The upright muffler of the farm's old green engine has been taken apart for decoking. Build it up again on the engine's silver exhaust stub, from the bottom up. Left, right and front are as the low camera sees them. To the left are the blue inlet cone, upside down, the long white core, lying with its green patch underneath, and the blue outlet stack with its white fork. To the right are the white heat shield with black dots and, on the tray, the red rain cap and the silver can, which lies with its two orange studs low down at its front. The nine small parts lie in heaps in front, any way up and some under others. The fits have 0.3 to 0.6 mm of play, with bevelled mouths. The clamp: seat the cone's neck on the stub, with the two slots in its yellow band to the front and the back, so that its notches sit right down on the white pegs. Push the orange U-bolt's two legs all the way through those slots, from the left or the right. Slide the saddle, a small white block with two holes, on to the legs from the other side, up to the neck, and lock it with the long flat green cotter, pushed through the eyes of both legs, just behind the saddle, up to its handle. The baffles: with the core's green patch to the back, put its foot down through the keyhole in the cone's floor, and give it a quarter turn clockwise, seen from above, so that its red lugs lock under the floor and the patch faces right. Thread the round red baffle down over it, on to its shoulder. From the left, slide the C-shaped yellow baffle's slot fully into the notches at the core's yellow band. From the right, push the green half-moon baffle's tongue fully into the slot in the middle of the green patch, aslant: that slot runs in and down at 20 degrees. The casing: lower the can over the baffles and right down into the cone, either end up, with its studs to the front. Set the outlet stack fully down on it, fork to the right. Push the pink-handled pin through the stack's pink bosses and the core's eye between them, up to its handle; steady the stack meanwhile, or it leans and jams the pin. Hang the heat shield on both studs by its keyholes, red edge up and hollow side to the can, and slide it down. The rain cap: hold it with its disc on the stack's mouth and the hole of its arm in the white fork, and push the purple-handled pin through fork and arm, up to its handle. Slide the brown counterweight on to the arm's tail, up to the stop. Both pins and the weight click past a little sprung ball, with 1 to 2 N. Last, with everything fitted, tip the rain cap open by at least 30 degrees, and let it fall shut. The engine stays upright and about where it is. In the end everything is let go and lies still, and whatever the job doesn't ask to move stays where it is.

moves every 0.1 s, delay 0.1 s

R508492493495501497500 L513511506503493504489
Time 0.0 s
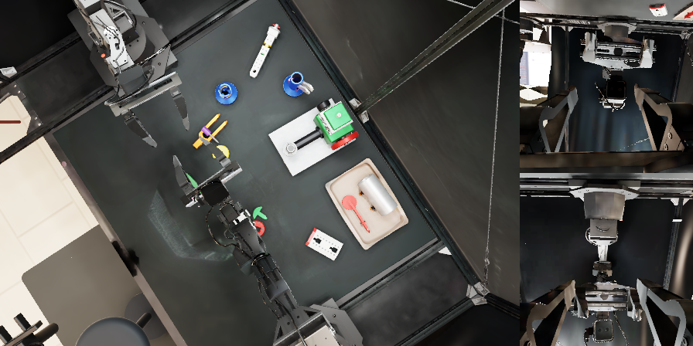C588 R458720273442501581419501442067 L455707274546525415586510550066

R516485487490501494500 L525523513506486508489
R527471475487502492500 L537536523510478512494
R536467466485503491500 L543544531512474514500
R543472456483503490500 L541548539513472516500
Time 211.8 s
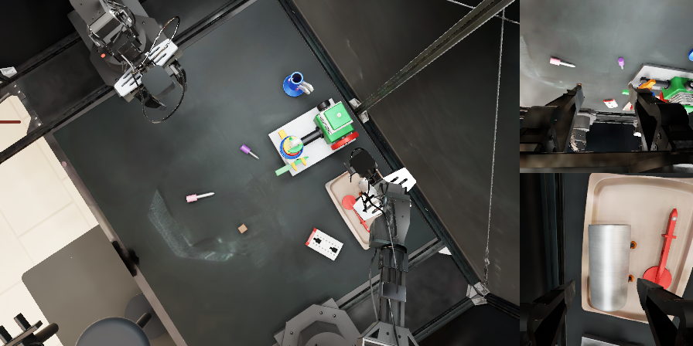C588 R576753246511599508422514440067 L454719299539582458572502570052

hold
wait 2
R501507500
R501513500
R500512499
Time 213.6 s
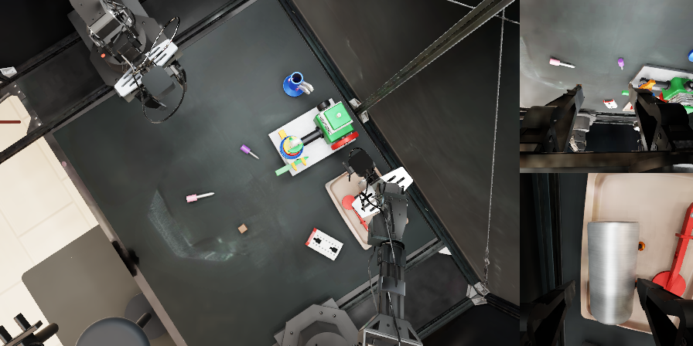C588 R577759248511599511422516439067 L454720299539582458572502570052

R499511494497500501500
R498511494
R499511493497501501500
R499510494497501501500
R499508495
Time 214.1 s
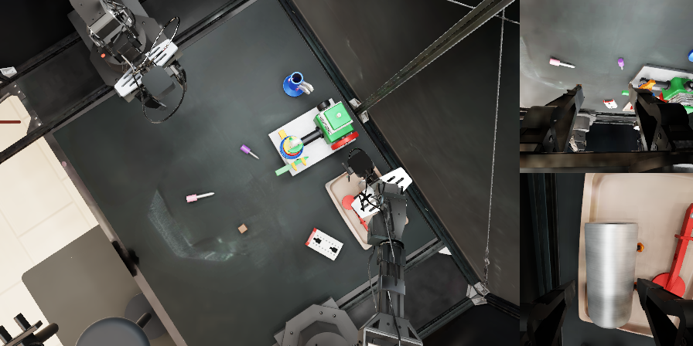C588 R577761247511599510422515439067 L454720299539582458572502570052

R500504498
R499503498499500500460
R500501499500500500460
R500501499500500500460
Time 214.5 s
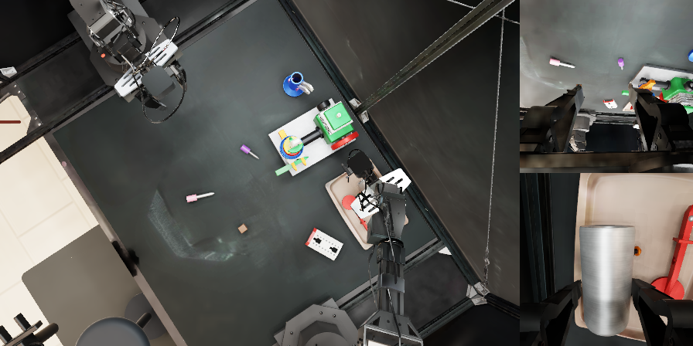C588 R577762246510599509422514439052 L454720299539582458572502570052

R500500500500500500460
R500500500500500500460
R500500500500500500460
hold
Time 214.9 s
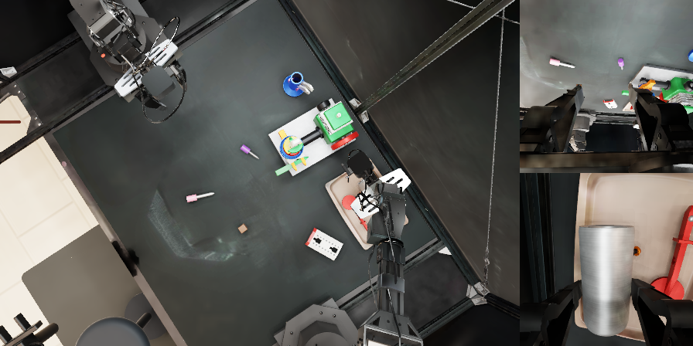C588 R577762246510599509422513439052 L454720299539582458572502570052

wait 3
R500492500
R499483500
R492475498500499504490
R487466500502499507490
R466464501505496519490
R448466500507495529490
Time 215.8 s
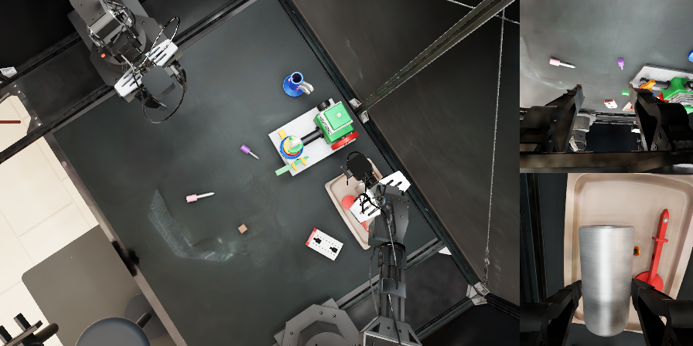C588 R572758243502600505421505439052 L454720299539582458572502570052

R434461504512494537490
R428456506515493541490
R431444512521494541490
R436435516525494540490
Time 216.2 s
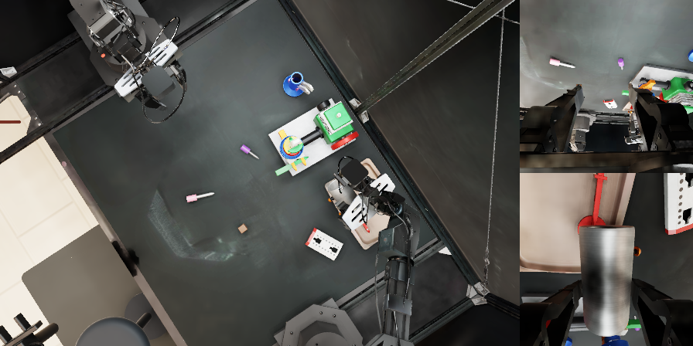C588 R547744244453587518432478430052 L454720299539582458572502570052

R448425519529496537490
R457419520532498535490
R471413521535501532490
R481410520536503530490
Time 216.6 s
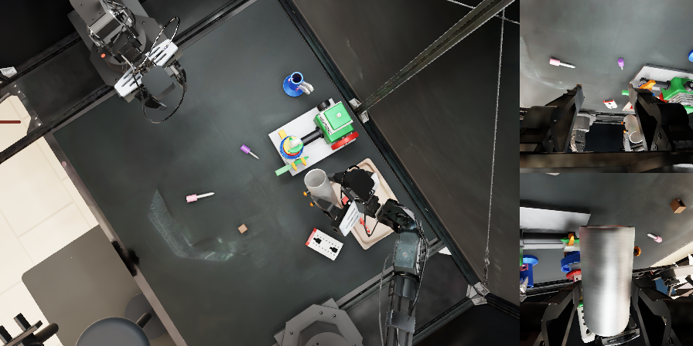C588 R531720251423549540445479419052 L454720299539582458572502570052

R493411516536506526490
R500414512535508523490
R504434507527507517490
R505452503519505511490
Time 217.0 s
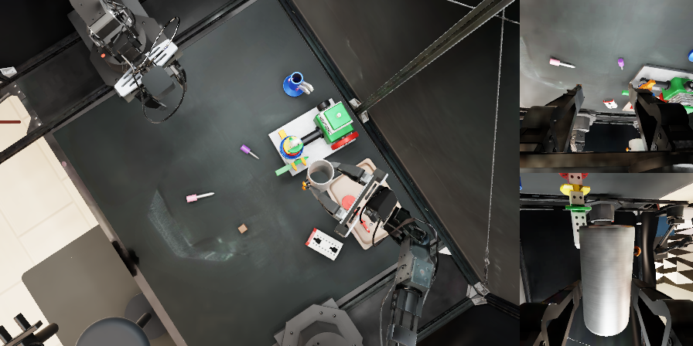C588 R529697256419513557442494419052 L454720299539582458572502570052

R503471500511502506490
R501482499507501503490
R499488499504500501490
R499490498503500501490
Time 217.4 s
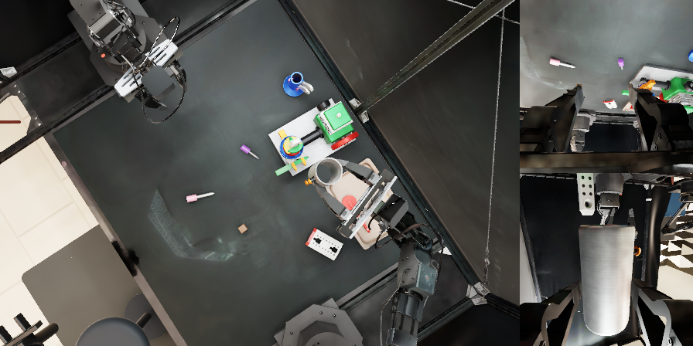C588 R531690257420501560440498420052 L454720299539582458572502570052

R499490499504500500490
R499490499503500500490
R499492498
R499494499
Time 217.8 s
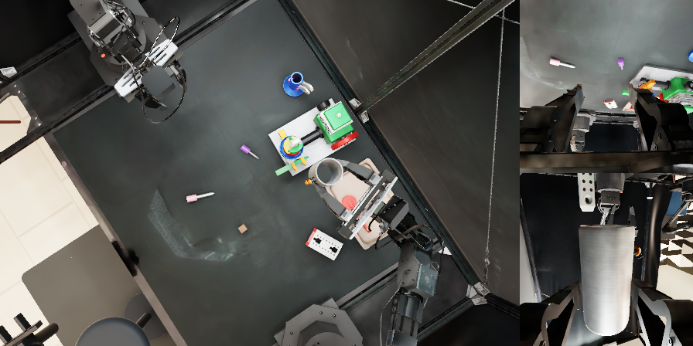C588 R531688257420500561439499420052 L454720299539582458572502570052

R500496500
hold
hold
R493499511
R486500520501499500490
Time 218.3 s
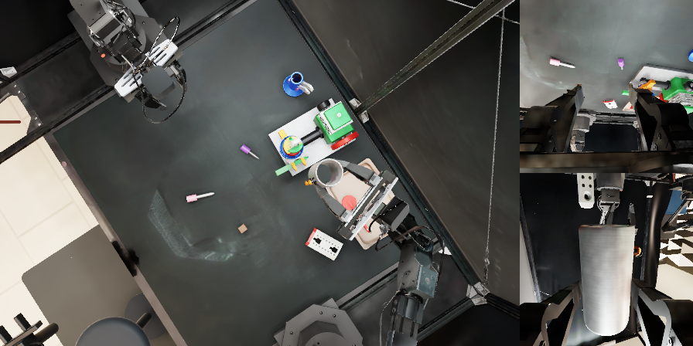C588 R531687257421499561439500421052 L454720299539582458572502570052

R478502530
R475506535
R480505527
R483506525
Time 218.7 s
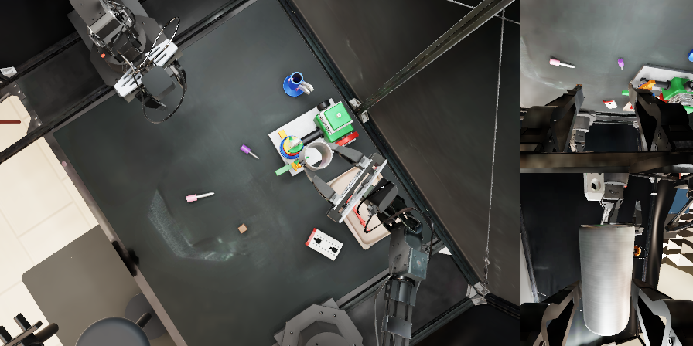C588 R523687267420499560440501420052 L454720299539582458572502570052

R484507527500499500490
R485513522
R487517515
R493523508
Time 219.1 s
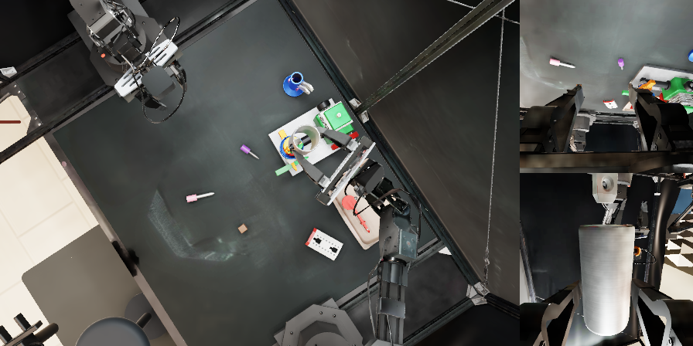C588 R519689274420498559441501420052 L454720299539582458572502570052

R497526505
R498527503
R498528501
R499524500
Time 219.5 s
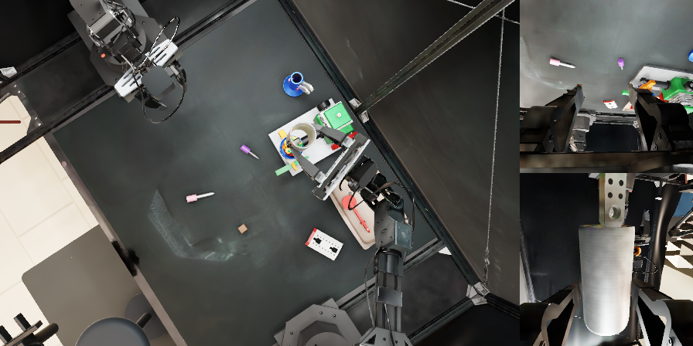C588 R519695275420498559440503420052 L454720299539582458572502570052

R499522500
R499519500
R499518499
R499517499
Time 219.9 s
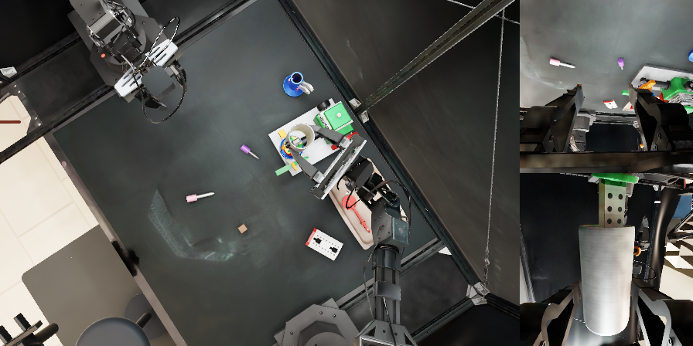C588 R519699275419498559441503420052 L454720299539582458572502570052

R499516499
R499515500
R499514499
R499513499
